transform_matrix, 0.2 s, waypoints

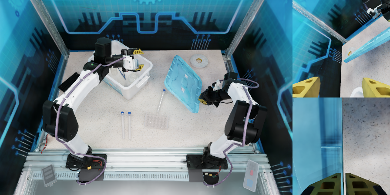R 314 -299 96, 25 52 -82, -44 -69 -58, 2. L 396 27 329, 31 -92 -23, -68 -4 -74, 46. Camera -169 0 953, 50 0 -87, 0 -100 0
right matrix: 0.864 -0.438 0.250 0.314 -0.501 -0.691 0.521 -0.299 -0.055 -0.576 -0.816 0.096; gripper: 0.002
left matrix: -0.671 -0.675 0.306 0.396 -0.380 -0.042 -0.924 0.027 0.637 -0.736 -0.228 0.329; gripper: 0.046

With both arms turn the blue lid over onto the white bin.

right matrix: 0.922 -0.324 0.212 0.316 -0.369 -0.566 0.737 -0.263 -0.119 -0.758 -0.642 0.119; gripper: 0.000
left matrix: -0.823 -0.533 0.199 0.388 -0.291 0.095 -0.952 -0.007 0.488 -0.841 -0.233 0.339
